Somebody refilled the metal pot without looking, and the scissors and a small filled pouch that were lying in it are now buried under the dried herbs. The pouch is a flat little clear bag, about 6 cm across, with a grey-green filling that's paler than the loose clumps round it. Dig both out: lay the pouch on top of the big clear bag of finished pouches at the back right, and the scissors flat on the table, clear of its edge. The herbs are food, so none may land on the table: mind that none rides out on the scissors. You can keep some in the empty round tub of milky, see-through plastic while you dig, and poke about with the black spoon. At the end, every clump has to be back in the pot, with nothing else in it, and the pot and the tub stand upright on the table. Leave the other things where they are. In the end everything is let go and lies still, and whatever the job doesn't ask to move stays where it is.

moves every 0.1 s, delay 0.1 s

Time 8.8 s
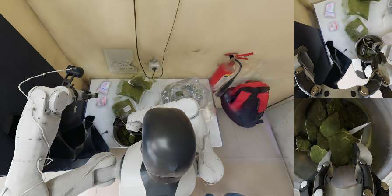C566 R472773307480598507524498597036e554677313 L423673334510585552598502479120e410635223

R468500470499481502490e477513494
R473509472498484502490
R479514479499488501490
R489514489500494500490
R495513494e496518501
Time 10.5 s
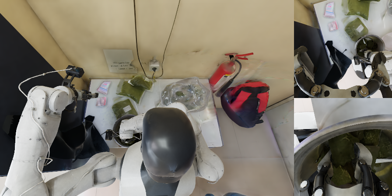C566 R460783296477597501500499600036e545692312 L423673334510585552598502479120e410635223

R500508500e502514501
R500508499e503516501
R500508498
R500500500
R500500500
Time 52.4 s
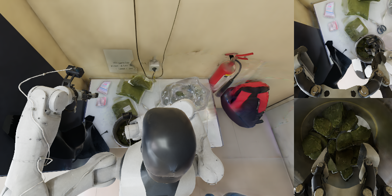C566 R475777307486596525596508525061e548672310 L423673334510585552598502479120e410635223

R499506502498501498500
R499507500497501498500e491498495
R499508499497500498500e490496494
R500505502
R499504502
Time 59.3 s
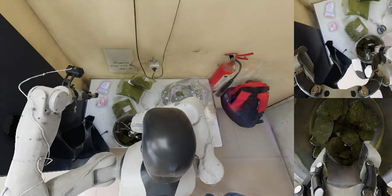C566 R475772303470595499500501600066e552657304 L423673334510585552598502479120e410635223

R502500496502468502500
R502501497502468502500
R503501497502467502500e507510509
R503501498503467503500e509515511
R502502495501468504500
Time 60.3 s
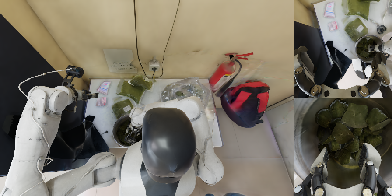C566 R479773300481595474406490532066e555667311 L423673334510585552598502479120e410635223

R501501494501471503500
R500501494501474503500e489501497
R500501495500481502500e485490492
R503501500502487500500
R502500502501494500500
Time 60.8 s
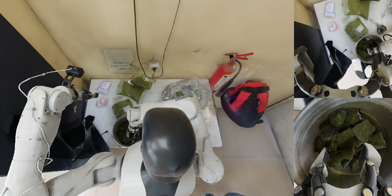C566 R480774298490595470401486491066e553671311 L423673334510585552598502479120e410635223

hold
hold
hold
hold
R498503500500499500492
R497505501500499500492
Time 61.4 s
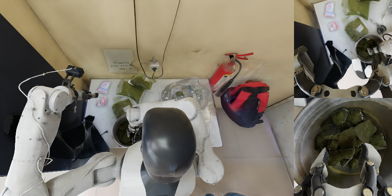C566 R480774298490595470402486489064e552670311 L423673334510585552598502479120e410635223

R497507501500499500495
R497507501e490498495
R497507500e489497495
R498506502500499499500
R499503502
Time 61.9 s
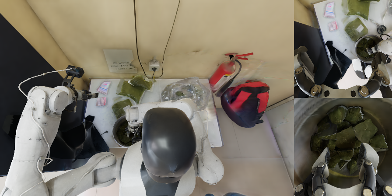C566 R478777298491595469402486488059e549671310 L423673334510585552598502479120e410635223

R499504500
R499506499
R499508499
R499508500
R499508500
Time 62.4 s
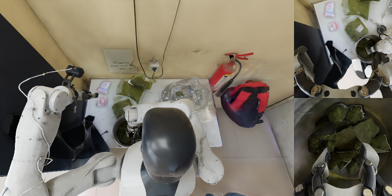C566 R478780299491595469402486488059e547672310 L423673334510585552598502479120e410635223

R499508499
R499507499
R499507499
R499508500
R499508500
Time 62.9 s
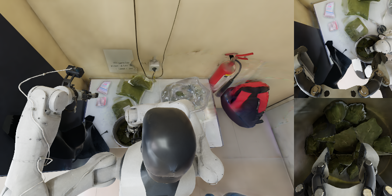C566 R477783298491595469402486488059e546675310 L423673334510585552598502479120e410635223

R499508500
R499507500
R499508499
R500509499
R500500500
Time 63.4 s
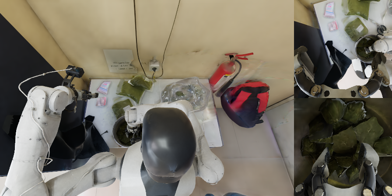C566 R475785299490594469402485488059e545677310 L423673334510585552598502479120e410635223

R500500500500500500500
R500500500
hold
R501500500500500500460
R501500500500500500460
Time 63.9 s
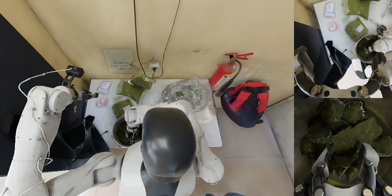C566 R475785299490594469402485488048e545677310 L423673334510585552598502479120e410635223

R500500500500500500460
R500500500500500500471
R500500500500500500483
hold
hold
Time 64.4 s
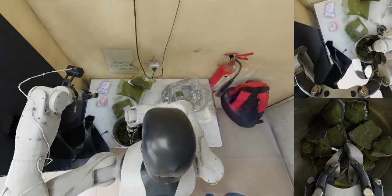C566 R476785299490594469402485488000e545677310 L423673334510585552598502479120e410635223

hold
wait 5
R501497500
R501494501
R501487503
R501483504501501499500
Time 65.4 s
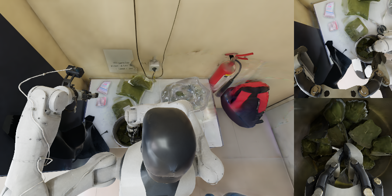C566 R476783299490594469402486488000e546675310 L423673334510585552598502479120e410635223

R501481508502501498528
R500482509502501498528
R499486512503502498540
R499489512503502498537
R498493508502502498527
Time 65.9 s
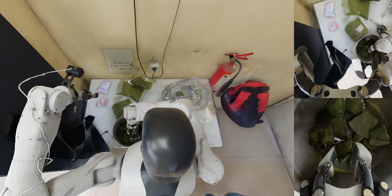C566 R477776304493596473401490491048e546671308 L423673334510585552598502479120e410635223

R498495505501501499512
R499497502
R499498501e496495496
Re496495496
hold
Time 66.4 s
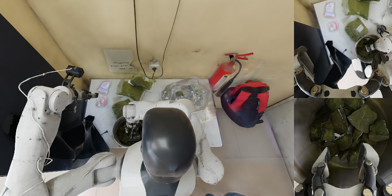C566 R476774305494596474401491491060e545669307 L423673334510585552598502479120e410635223

hold
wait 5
R500501500500503500500
R499501500499506500500
R499502499497512499500
R498503498496516500500
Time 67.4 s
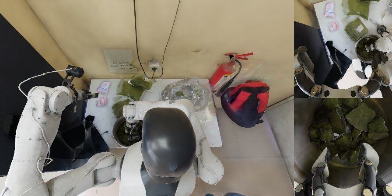C566 R476774305491596473400491501060e545669307 L423673334510585552598502479120e410635223

R497505498495520500500
R498505497494524500500e505499502
R499505498495522500500e504498501
R501505500497518499500
R500503500497513499500
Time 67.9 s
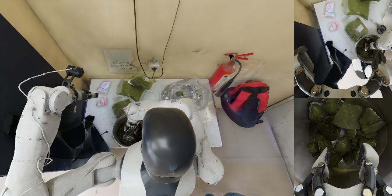C566 R473776304479593470408492539060e548669309 L423673334510585552598502479120e410635223

R501502500498508499500
R501501501500504500500
Re506504504
Re505505504
R500500498
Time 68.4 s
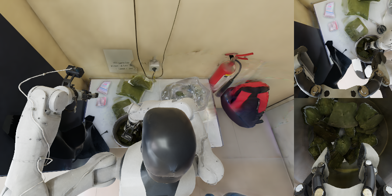C566 R473777305477593471411493546060e549669309 L423673334510585552598502479120e410635223

R501501498
hold
hold
hold
hold
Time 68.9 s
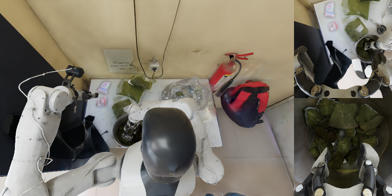C566 R474777304478593470411493545060e549670310 L423673334510585552598502479120e410635223

hold
hold
R501503500500493499486
R501505500500487498486
R498504500500492499490
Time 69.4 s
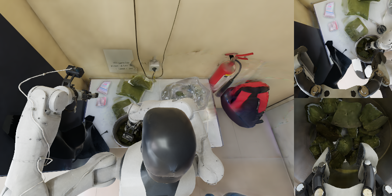C566 R475778304483593469407495537048e549672310 L423673334510585552598502479120e410635223

R497504499500491499500
R500505500500486498500
R498506499500485498500
R498506499500485499500
R497506499500491500500
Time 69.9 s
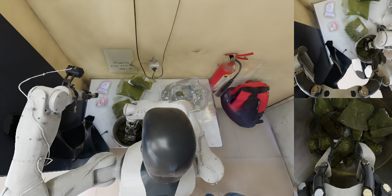C566 R475781304493594467401498514046e545677310 L423673334510585552598502479120e410635223

R498507499e490500495
R499507499e491497495
R500507502
R499506502
R499507500
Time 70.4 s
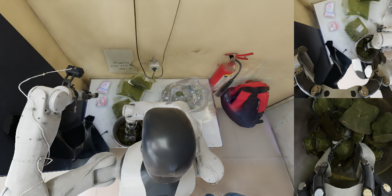C566 R475784304494594466401498512046e542679309 L423673334510585552598502479120e410635223

R499507500
R499507501
R499507501
R499507500
R499507500
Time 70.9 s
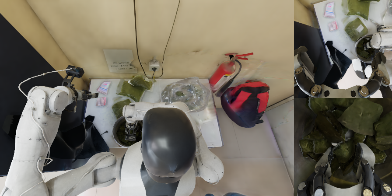C566 R475787304494594466401498512046e541681309 L423673334510585552598502479120e410635223

R499507501
R499504501
hold
hold
hold
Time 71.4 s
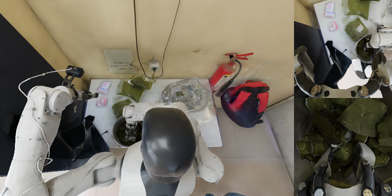C566 R475789304494594466401498512046e541683309 L423673334510585552598502479120e410635223

R499503500
R499506500
R500507500
R500507500
R500504500500500500494
R499501500500500500494
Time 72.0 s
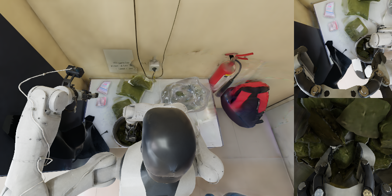C566 R475792304494594466401498512044e540684309 L423673334510585552598502479120e410635223

R499500501500500500489
R500500501500500500489
R500500500500500500489
R501500500500500500489
R500500500500500500490
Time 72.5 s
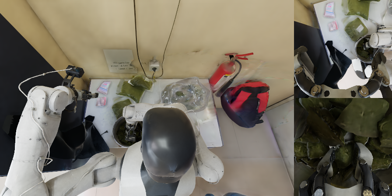C566 R474791304493594466401497512037e540684309 L423673334510585552598502479120e410635223

R500500500500500499494
R501500500500500500494
R500501500500500500494
R500500500500500500504
hold
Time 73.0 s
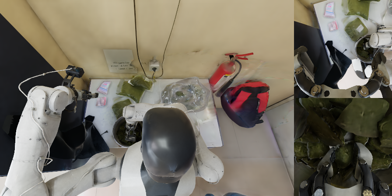C566 R474791304494594466401497512036e540684309 L423673334510585552598502479120e410635223

hold
R500497500
R500494500
R500485500
R500477500
R500469501501502500504
R501465502501504500500
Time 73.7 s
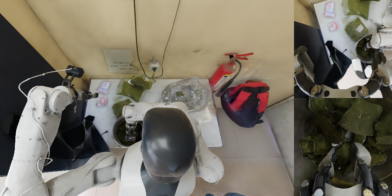C566 R475784303494594466401499513029e541680309 L423673334510585552598502479120e410635223

R503471502502511500500
R500500500500500500500
R500500500500500500514
R497497497499504501500
R499494501500502501495
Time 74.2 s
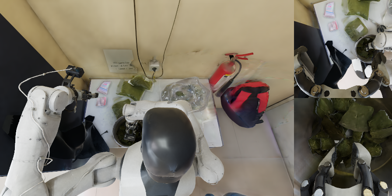C566 R475778303492594467402499520038e544673308 L423673334510585552598502479120e410635223

R505491503503517499489
R511484504507535497491
R517487506508538495500e511457486
R519493507508536494500e512469490
R517497504506532495500
